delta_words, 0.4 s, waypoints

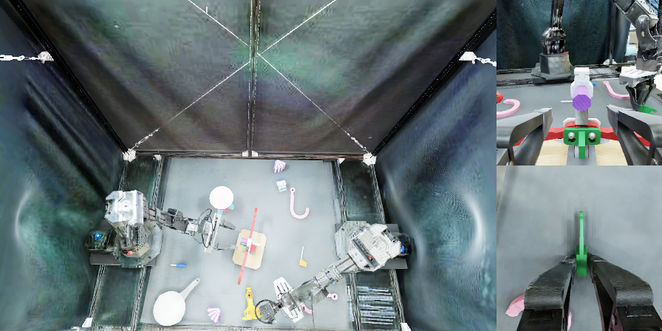R 160 1228 7, -8 100 -4, -45 0 89, 9. L -26 1100 218, 97 2 -22, -22 0 -97, 54. Camera 1240, 1 90 44, 100 -1 0

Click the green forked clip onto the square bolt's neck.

R right 2 down 1 near 3 tipaway 0 close 9 L right 22 down 4 near 5 tipaway 0 close 1
